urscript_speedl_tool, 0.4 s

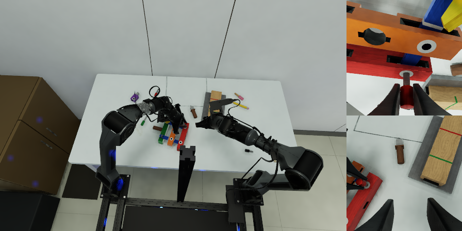R 163 824 445, -12 82 56, 98 0 20, 37. L 48 933 476, 53 85 -4, 6 1 100, 14. Camera 1016, -1 87 49, 100 1 0

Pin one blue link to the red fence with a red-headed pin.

speedl(in_tool([0.000, 0.000, 0.000, 0.00, 0.00, 0.00]), a=5) # right
rq_move(161) # right
speedl(in_tool([0.010, 0.000, 0.016, 0.00, 0.00, 0.00]), a=5) # left
rq_move(226) # left
